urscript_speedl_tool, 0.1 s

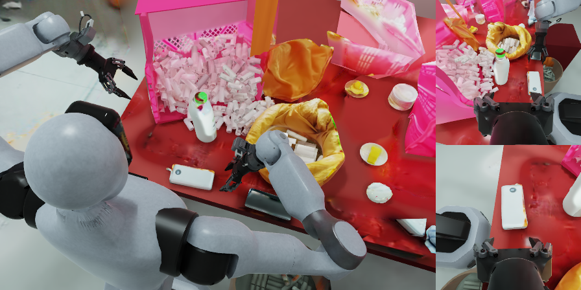R 25 1218 672, -48 87 11, 24 0 97, 84. L -274 970 877, 67 74 -8, -12 0 -99, 86. Camera 1275, 0 83 56, 100 -1 0

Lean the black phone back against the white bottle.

speedl(in_tool([-0.145, -0.021, -0.093, -0.02, -0.34, 0.06]), a=5) # right
rq_move(17) # right
speedl(in_tool([0.000, 0.000, 0.000, 0.00, 0.00, 0.00]), a=5) # left
rq_move(7) # left
